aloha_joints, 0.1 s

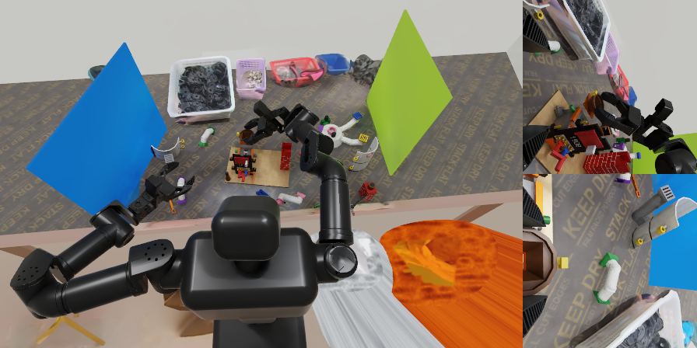R joints 81 -174 -34 -41 -107 -8 54, 637 29 117, 10 79 -61, 99 -13 -1, 70. L joints -75 108 -102 -137 54 -12 0, 409 250 204, 78 -58 -23, -62 -75 -24, 77. Camera -167 -34 1178, 49 0 -87, -3 -100 -1
[-1.304, 1.880, -1.781, -2.384, 0.941, -0.207, 0.003, 0.81, 1.408, -3.034, -0.586, -0.710, -1.861, -0.145, 0.951, 0.74]

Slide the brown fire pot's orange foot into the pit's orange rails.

[-1.304, 1.880, -1.781, -2.384, 0.941, -0.207, 0.003, 0.82, 1.420, -2.983, -0.712, -0.752, -1.728, -0.106, 0.915, 0.30]
